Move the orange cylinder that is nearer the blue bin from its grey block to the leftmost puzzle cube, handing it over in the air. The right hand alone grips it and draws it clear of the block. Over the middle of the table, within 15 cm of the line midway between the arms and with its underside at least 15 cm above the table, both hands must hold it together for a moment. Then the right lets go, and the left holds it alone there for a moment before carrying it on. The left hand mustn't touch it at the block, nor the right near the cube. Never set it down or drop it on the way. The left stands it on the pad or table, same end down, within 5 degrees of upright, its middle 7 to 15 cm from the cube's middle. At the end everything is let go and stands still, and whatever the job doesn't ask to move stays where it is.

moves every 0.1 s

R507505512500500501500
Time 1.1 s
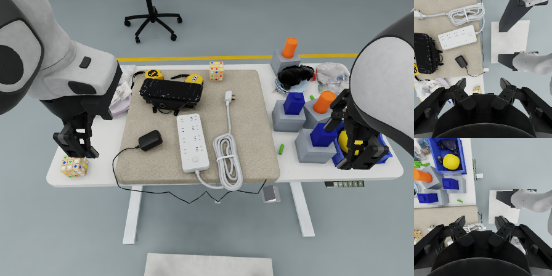C557 R568599306499600499497499400085e565538188 L446596312500600502493502400085e439539191

R514509523500500503500
R525517543500500506500
R535525558499500509500
R542531572498500513500
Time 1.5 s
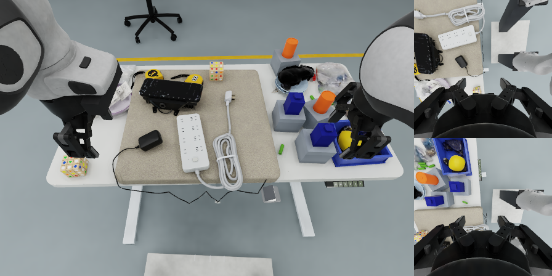C557 R575602316494600502496502400085e567535196 L446596312500600502493502400085e439539191

R544534581498500516500
R545536586498499518500
R546535589498499518500
R546535590498499518500
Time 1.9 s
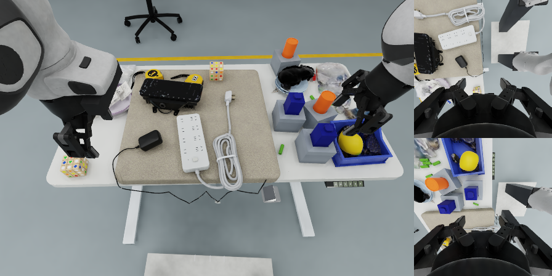C557 R588611336476597503495502400085e571531221 L446596312500600502493502400085e439539191

R547535591498499518500
R547535591499499517500
R547536589498498516500
R543533582498497514500
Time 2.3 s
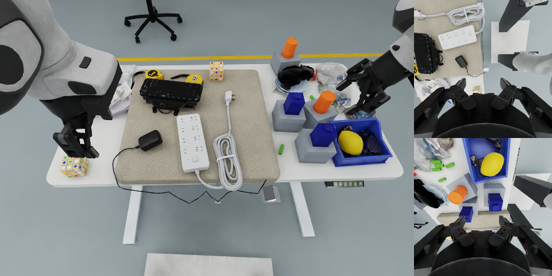C557 R601620360460592505493502400085e576535250 L446596312500600502493502400085e439539191

R540531577498496512500
R532525564498496510500
R526520553498497507500
R516512535498497505500
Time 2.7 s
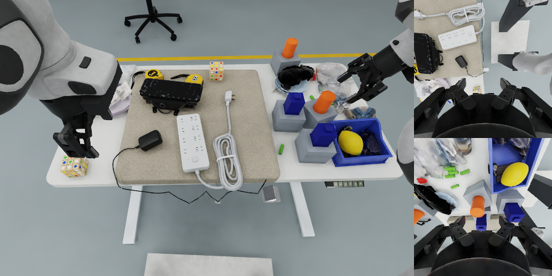C557 R610627375453588505493501400085e582546271 L446596312500600502493502400085e439539191

R507506522498497503500
R501501512499497503500
R499499507499498503500
R498499504499498503500
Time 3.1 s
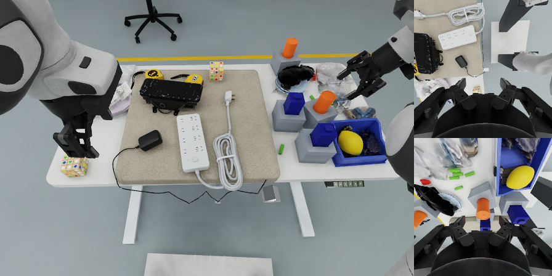C557 R612628380452588503495501400085e584551276 L446596312500600502493502400085e439539191

R499500502499498503500
R500502502
R500503502
R500503502
